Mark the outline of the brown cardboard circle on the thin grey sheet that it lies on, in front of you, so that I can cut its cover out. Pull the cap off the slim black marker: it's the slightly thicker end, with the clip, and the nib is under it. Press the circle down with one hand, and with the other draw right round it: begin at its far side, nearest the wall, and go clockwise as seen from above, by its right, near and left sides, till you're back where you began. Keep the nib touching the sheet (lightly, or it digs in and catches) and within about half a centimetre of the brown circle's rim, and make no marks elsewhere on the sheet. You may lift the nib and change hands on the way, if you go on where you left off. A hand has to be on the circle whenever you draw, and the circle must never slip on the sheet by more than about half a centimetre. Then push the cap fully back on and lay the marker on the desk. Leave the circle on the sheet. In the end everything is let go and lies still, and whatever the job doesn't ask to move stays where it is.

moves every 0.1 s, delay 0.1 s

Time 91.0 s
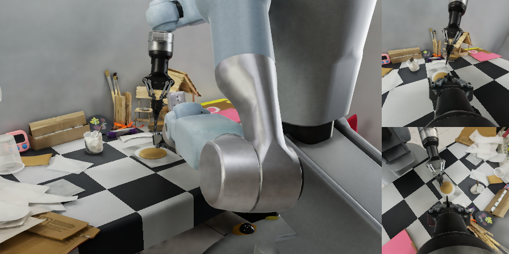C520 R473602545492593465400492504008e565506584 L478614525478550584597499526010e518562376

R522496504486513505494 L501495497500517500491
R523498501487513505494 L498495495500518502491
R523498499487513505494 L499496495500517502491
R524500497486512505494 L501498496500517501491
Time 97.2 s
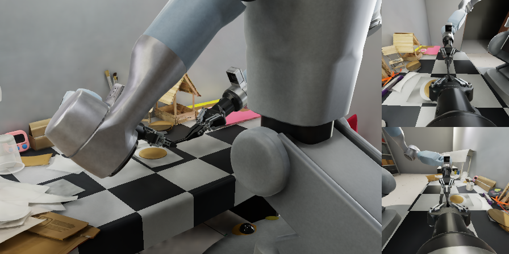C520 R493609524429541442437500577008e625533576 L488612520566551555564500423010e464557394

R500500500500500500494 L503498501
R500500500 L504497501
L504497501
L503498501
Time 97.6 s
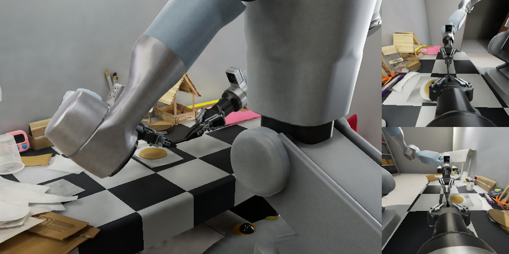C520 R493610524429541442437500577008e624533576 L488612520566551555564500423010e464557394

L503498501
R500499500 L503498501501500499519
R501498501 L503498501501500499519
L502499500500500500516
L496503498499500501505
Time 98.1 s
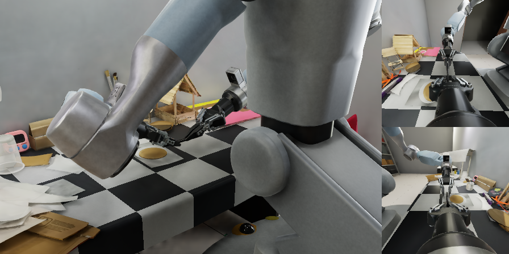C520 R493610524429541442437501578008e625533576 L489611521567550555564500423025e464557394

R506498504 L491495494
R513499510 L486487489
R519502518 L479481485500500500540
R522504520 L478481482500500500540
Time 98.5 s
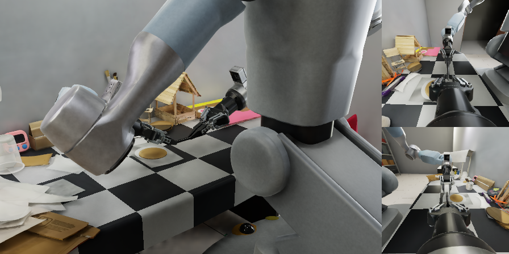C520 R497609527429540442436500577008e627531576 L486607518567550555564500423032e463554392

R517505517 L481487486500499501540
R514507513500500500494 L484489487500499501540
R512508510e507503495 L486489487500500500535
R513510511e507504495 L485491489499500500523e490482493
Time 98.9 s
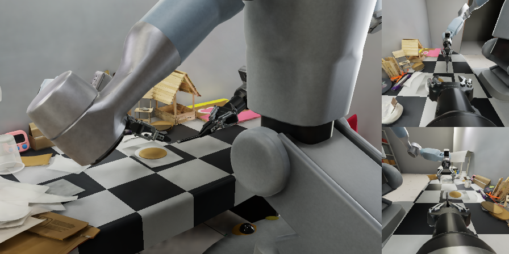C520 R504611533429540441436500577008e631529575 L479601512567550555564500423088e460548388

R510508510 L487493491499500500509e490483494
R507506508 L489495493
R504507505 L492496494
R503507503 L493497495
